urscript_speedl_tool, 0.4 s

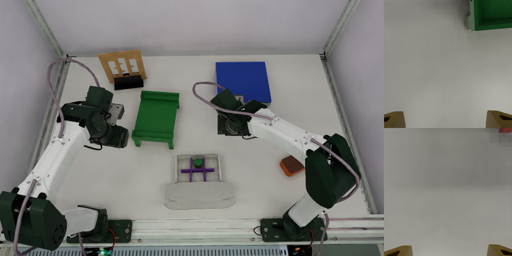R 125 846 487, 2 90 44, 100 -2 -2, 42. L -253 801 416, 5 97 26, 99 0 -17, 47. Camera 954, -1 87 50, 100 1 0

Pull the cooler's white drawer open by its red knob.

speedl(in_tool([0.069, 0.084, 0.046, 0.00, 0.20, 0.00]), a=5) # right
rq_move(140) # right
speedl(in_tool([0.000, 0.000, 0.000, 0.00, 0.00, 0.00]), a=5) # left
rq_move(124) # left
